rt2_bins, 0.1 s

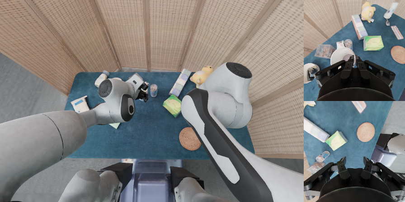R 397 -174 296, -8 17 -98, -97 -23 4, 61. L 528 54 218, 37 -36 -86, -69 -73 1, 8. Camera 213 -18 869, 39 4 -92, 7 -100 -1

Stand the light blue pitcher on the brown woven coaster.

0 132 132 127 131 129 131 73 124 122 130 128 127 125 255
